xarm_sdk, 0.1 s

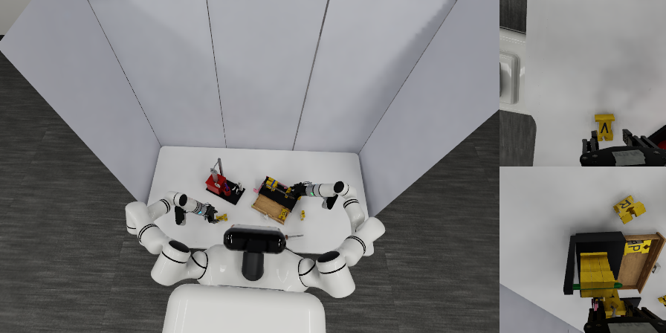R 442 -168 152, 28 57 -77, -89 46 1, 36. L 319 206 59, 11 -38 -92, 96 29 0, 44. Camera -151 -2 1458, 48 3 -88, 7 -100 0
right.set_servo_cartesian([441.8, -168.2, 151.8, 179.5, 39.4, -117.4])
right.set_gripper_position(496)
left.set_servo_cartesian([319.0, 205.7, 59.4, -179.7, 23.6, 106.9])
left.set_gripper_position(616)

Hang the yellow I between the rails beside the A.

right.set_servo_cartesian([445.1, -164.1, 151.5, 179.6, 38.8, -117.0])
right.set_gripper_position(338)
left.set_gripper_position(630)
